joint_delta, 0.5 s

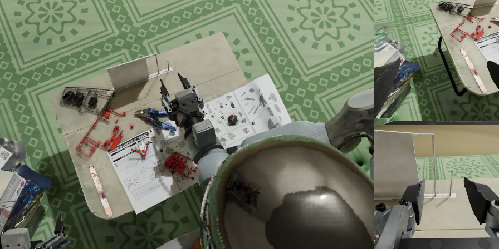R joints -14 61 -71 96 58 20 73, 538 -39 85, 96 6 -26, 6 -100 -1, 44. L joints 122 -66 -71 -136 -35 27 25, 291 333 176, 77 -22 -60, -25 -97 3, 92. Camera 55 85 1160, 31 -11 -94, -33 -94 0

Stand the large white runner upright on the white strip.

R472486525531473473511501
